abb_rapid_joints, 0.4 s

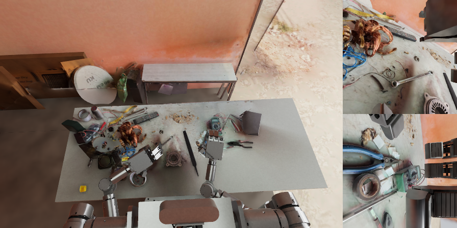R joints -109 105 -145 84 41 72 103, 458 -203 117, 58 9 -81, -63 68 -38, 43, tips -59 -64 138, -68 -114 135, -45 -132 134, -6 -90 64. L joints -66 -91 -104 115 -98 -72 -54, 370 172 137, 40 4 -92, 76 -58 30, 113, tips -61 54 145, -87 180 129, -67 208 124, -11 105 32. Camera 32 41 1298, 47 -1 -88, -5 -100 -1
T_ROB_R: MoveAbsJ [-109.2,104.9,-144.8,84.0,40.9,71.7,103.0], vmax, fine, tool0;
T_ROB_R: g_MoveTo 43.3;
T_ROB_R: Set_thumb [-59.3,-64.0,138.3];
T_ROB_R: Set_index [-68.4,-113.8,134.9];
T_ROB_R: Set_middle [-44.5,-131.7,133.8];
T_ROB_R: Set_ring [-5.6,-90.2,64.0];
T_ROB_L: MoveAbsJ [-65.6,-90.6,-104.1,114.8,-98.1,-72.2,-53.7], vmax, fine, tool0;
T_ROB_L: g_MoveTo 112.7;
T_ROB_L: Set_thumb [-60.7,54.4,144.7];
T_ROB_L: Set_index [-87.4,179.9,129.1];
T_ROB_L: Set_middle [-66.7,207.8,124.3];
T_ROB_L: Set_ring [-11.1,105.0,32.4];

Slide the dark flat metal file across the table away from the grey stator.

T_ROB_R: MoveAbsJ [-108.4,104.1,-145.0,85.0,43.2,65.0,98.5], vmax, fine, tool0;
T_ROB_R: g_MoveTo 45.4;
T_ROB_R: Set_thumb [-59.4,-64.3,138.2];
T_ROB_R: Set_index [-68.2,-113.5,134.8];
T_ROB_R: Set_middle [-44.2,-131.1,133.4];
T_ROB_R: Set_ring [-5.7,-90.2,63.9];
T_ROB_L: MoveAbsJ [-63.2,-95.8,-101.6,113.9,-95.9,-68.1,-53.6], vmax, fine, tool0;
T_ROB_L: g_MoveTo 113.9;
T_ROB_L: Set_thumb [-60.5,54.6,144.5];
T_ROB_L: Set_index [-87.7,180.4,129.0];
T_ROB_L: Set_middle [-66.9,208.2,124.1];
T_ROB_L: Set_ring [-11.1,105.0,32.3];
